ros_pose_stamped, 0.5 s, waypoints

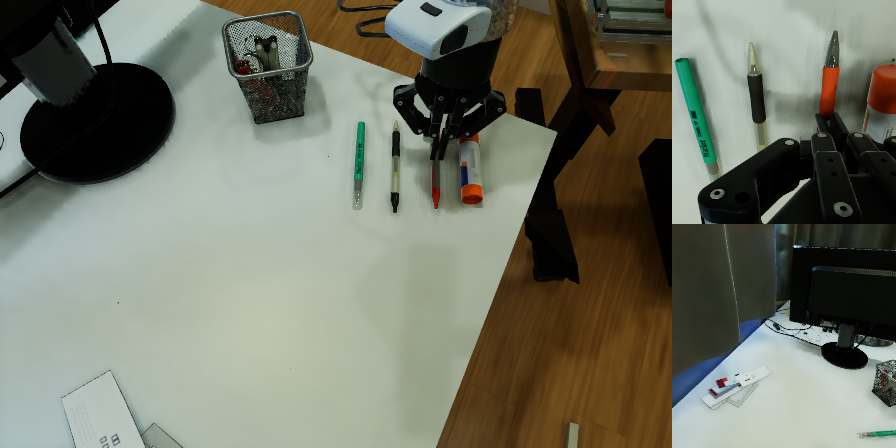R 427 -298 26, 20 0 -98, 2 100 0, 8. Camera 811 -398 544, -46 -4 -89, -8 100 0
pose: {position: {x: 0.4274, y: -0.2977, z: 0.0260}, orientation: {x: 0.009, y: 0.995, z: 0.001, w: 0.099}}
gripper: {position: 0.0079}

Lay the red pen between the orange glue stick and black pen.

pose: {position: {x: 0.4363, y: -0.3016, z: 0.0195}, orientation: {x: -0.001, y: 0.994, z: -0.003, w: 0.106}}
gripper: {position: 0.0000}
